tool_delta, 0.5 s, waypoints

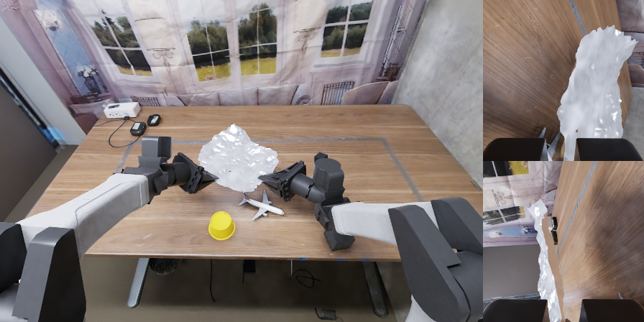R 50 521 421, -66 24 71, 19 97 -15, 3. L -86 512 417, 47 61 64, 45 -79 42, 2. Camera 645, -1 73 69, 100 2 0

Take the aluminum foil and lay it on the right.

R501501500500501500497 L499499499501500500539
